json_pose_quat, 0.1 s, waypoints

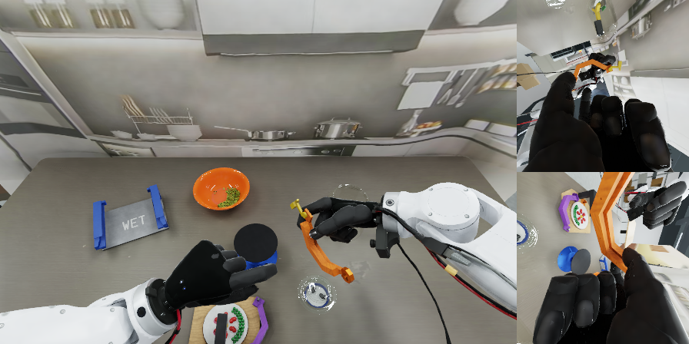R 421 -119 241, -49 87 6, -63 -39 67, 10, tips -14 -138 173, -16 -164 171, -13 -137 112, 1 -131 102, 13 -132 90. L 321 -28 247, 11 -84 -54, 39 -46 80, 30, tips -1 131 183, -3 176 182, 2 139 117, 13 138 106, 27 128 86. Camera 118 -33 696, 71 2 -70, 2 -100 -1
{"right": {"position": [0.421, -0.119, 0.241], "rotation": [0.117, -0.428, 0.538, 0.717], "gripper": 0.010, "thumb": [-0.014, -0.138, 0.173], "index": [-0.016, -0.164, 0.171], "middle": [-0.013, -0.137, 0.112], "ring": [0.001, -0.131, 0.102], "little": [0.013, -0.132, 0.090]}, "left": {"position": [0.321, -0.028, 0.247], "rotation": [0.478, 0.854, 0.201, -0.049], "gripper": 0.030, "thumb": [-0.001, 0.131, 0.183], "index": [-0.003, 0.176, 0.182], "middle": [0.002, 0.139, 0.117], "ring": [0.013, 0.138, 0.106], "little": [0.027, 0.128, 0.086]}}

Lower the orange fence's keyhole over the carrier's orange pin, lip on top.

{"right": {"position": [0.421, -0.101, 0.250], "rotation": [0.121, -0.398, 0.513, 0.751], "gripper": 0.000, "thumb": [-0.015, -0.137, 0.173], "index": [-0.016, -0.165, 0.171]}, "left": {"position": [0.340, -0.024, 0.253], "rotation": [0.509, 0.841, 0.179, -0.028], "gripper": 0.031, "thumb": [0.000, 0.131, 0.183], "index": [-0.003, 0.175, 0.182], "ring": [0.013, 0.138, 0.107]}}
